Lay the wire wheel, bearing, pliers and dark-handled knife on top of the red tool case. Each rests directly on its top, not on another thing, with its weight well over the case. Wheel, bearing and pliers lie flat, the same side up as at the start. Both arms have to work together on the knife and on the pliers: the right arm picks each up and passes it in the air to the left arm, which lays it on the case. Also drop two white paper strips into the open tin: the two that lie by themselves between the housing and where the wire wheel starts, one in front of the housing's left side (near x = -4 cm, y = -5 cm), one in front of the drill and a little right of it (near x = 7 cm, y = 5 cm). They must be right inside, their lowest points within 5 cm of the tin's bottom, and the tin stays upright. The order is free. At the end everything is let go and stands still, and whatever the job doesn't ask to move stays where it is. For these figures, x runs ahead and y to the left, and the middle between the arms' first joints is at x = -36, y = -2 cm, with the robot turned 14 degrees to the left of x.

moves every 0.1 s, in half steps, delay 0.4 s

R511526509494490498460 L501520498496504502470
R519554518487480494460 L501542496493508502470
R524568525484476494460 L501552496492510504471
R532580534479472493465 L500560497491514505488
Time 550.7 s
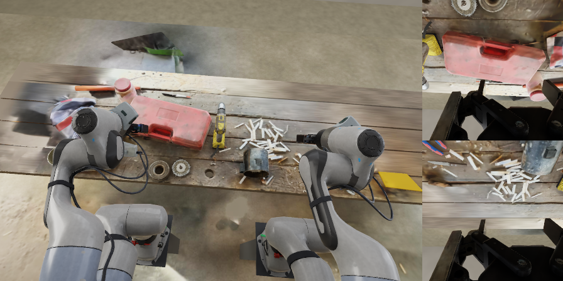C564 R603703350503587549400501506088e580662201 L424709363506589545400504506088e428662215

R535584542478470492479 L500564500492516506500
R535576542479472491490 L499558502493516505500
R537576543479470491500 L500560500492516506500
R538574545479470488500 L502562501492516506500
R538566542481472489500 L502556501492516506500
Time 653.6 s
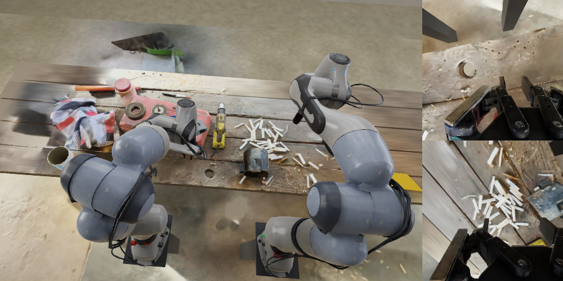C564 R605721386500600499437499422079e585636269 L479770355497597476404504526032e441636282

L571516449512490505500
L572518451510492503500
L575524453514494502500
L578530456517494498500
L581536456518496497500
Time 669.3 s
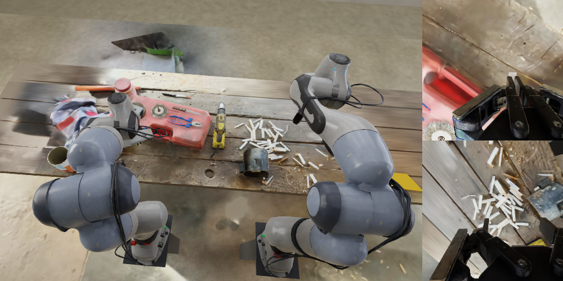C564 R605721386499600499437499422079e585636269 L409763375497600498411496454008e431636276

L401476485519494508492
L402478481519494508492
L403480479519496508492
L403480476518496510492
L401478475518496510492
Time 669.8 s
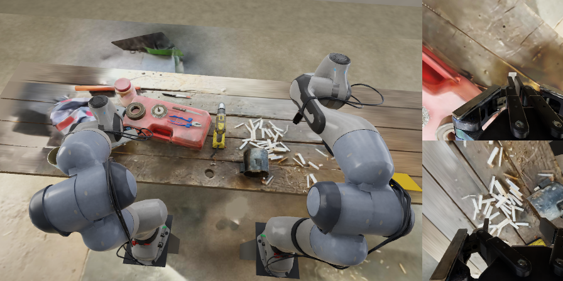C564 R605721386499600499437499422079e585636269 L390761374493600504416496446008e429636276

L403480476518494510492
L403480476517494511492
L401482478517494511492
L403486479517496511492
L400488479517496511492
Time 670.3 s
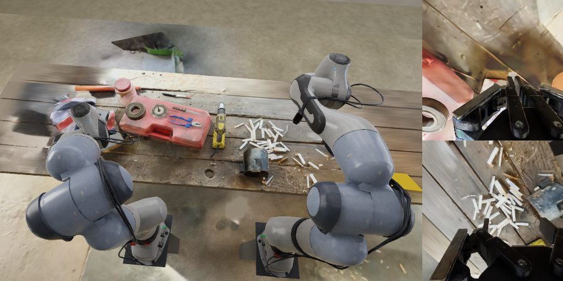C564 R605721386499600499437499422079e585636269 L372760371488599511420497440008e428636275

L397490480517494511492
L397490480514494511492
L396492481514494511492
L393490484512496510492
L392492489512496510492
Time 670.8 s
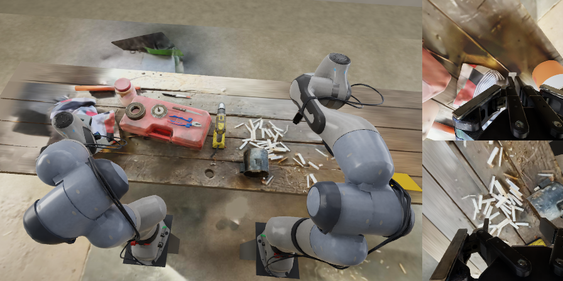C564 R605721386499600499437499422079e585636269 L355759367482597518425498434008e425636275

L391496490512496507492
L391500490511496506492
L397504490509498508492
L419500498508500506492
L432500501505502507492
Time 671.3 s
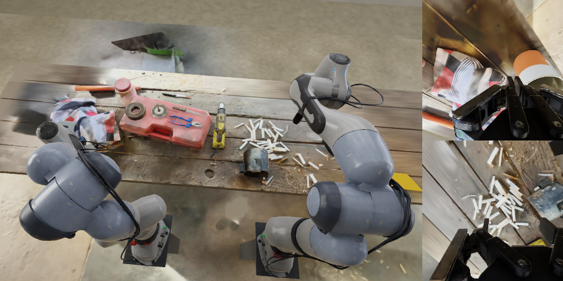C564 R605721386499600499437499422079e585636269 L338760362477595522429499429008e421636280

L442498504506502505492
L445496504506502505492
L449496502506502505492
L453494500505502507492
L459492500505502507492
